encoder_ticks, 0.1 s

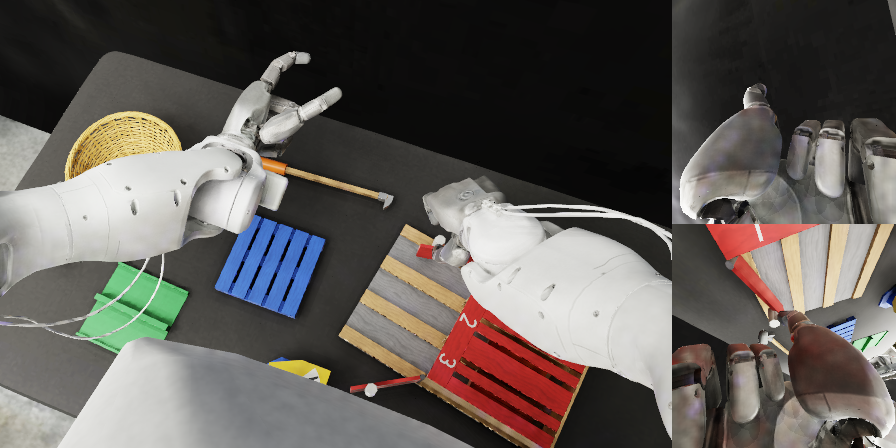R joints 111 -10 -64 76 -63 -16 -9, 509 -59 77, 0 0 -100, -95 -32 -1, 30, tips -44 -78 195, -43 -117 194, -21 -78 98, -2 -81 93, 17 -87 81. L joints 72 -37 -8 68 0 -38 23, 623 162 183, 66 -75 -9, 64 62 -45, 95, tips -59 48 198, -62 159 193, -19 78 100, 0 81 94, 19 84 83. Camera 197 -11 842, 34 12 -93, 34 -94 0
3306,1939,1322,2918,1330,1866,1944,30,-44,-78,195,-43,-117,194,-21,-78,98,-2,-81,93,17,-87,81,2865,1631,1959,2825,2044,1619,2313,95,-59,48,198,-62,159,193,-19,78,100,0,81,94,19,84,83

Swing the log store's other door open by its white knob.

3292,1946,1338,2893,1368,1885,1908,31,-44,-78,195,-43,-117,194,-21,-78,98,-2,-81,93,17,-87,81,2865,1631,1959,2825,2044,1619,2313,95,-59,48,198,-62,159,193,-19,78,100,0,81,94,19,84,83
